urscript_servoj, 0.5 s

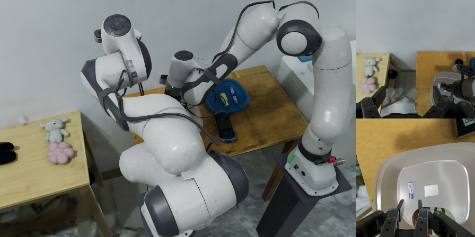R joints 37 24 15 -124 -3 156 65, 371 185 87, 4 17 -98, -22 -96 -18, 29. L joints 5 -65 6 -162 1 126 7, 354 361 413, 50 0 -87, 2 -100 1, 87. Camera -513 416 1164, 61 -19 -77, -30 -95 0
servoj([0.6462, 0.4268, 0.2573, -2.1563, -0.0437, 2.7247, 1.1383]) # right
rq_move(172) # right
servoj([0.0860, -1.1265, 0.0969, -2.8199, 0.0196, 2.2051, 0.1197]) # left
rq_move(2) # left

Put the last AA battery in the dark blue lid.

servoj([0.6857, 0.5777, 0.2188, -2.0773, -0.0724, 2.7973, 1.1531]) # right
rq_move(170) # right
rq_move(0) # left
